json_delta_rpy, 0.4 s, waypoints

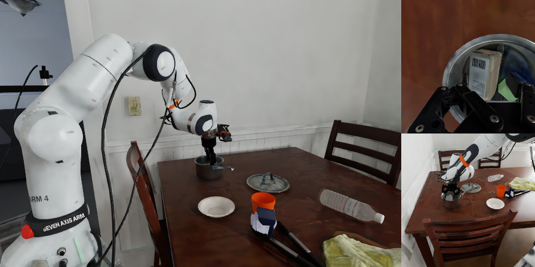R 718 140 62, 22 14 -97, -52 -82 -24, 66. Camera -110 -617 494, 69 69 -23, 70 -71 -3

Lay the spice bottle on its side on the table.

{"arm": {"position": {"x": 8.6, "y": 2.4, "z": -27.4}, "rotation": {"roll": -0.3, "pitch": -0.2, "yaw": -1.5}, "grip": 0.76}}
